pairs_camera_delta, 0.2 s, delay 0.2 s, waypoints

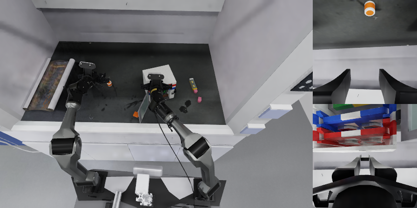R 0 -133 938, -1 -59 80, -100 -2 -2, 17. L -318 -166 952, 15 -45 88, -98 -16 9, 46. Camera 940, 1 -51 -86

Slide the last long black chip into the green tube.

R: position x=+40 y=+19 z=-46 rotation rx=-1.7 ry=-4.3 rz=-4.0 grip=-17 | L: position x=+0 y=+0 z=-1 rotation rx=-0.5 ry=+0.4 rz=+0.0 grip=+1
